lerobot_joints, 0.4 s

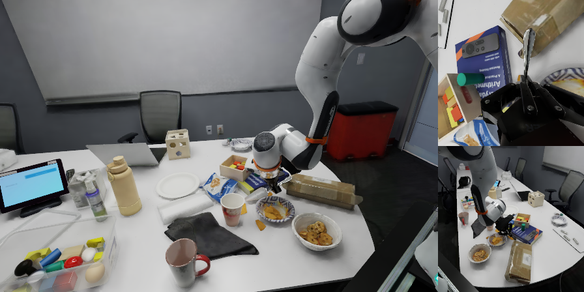R joints -2 38 7 -123 -86 150 12, 547 -2 57, 27 -44 -86, -89 23 -39, 7. Camera 18 590 630, 77 -48 -42, -56 -83 -7
{"j1.pos": -2.0, "j2.pos": 38.3, "j3.pos": 6.7, "j4.pos": -122.7, "j5.pos": -86.5, "j6.pos": 149.7, "j7.pos": 12.4, "grip.pos": 7}

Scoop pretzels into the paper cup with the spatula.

{"j1.pos": -0.9, "j2.pos": 38.6, "j3.pos": 7.1, "j4.pos": -121.7, "j5.pos": -82.7, "j6.pos": 145.4, "j7.pos": 6.9, "grip.pos": 0}
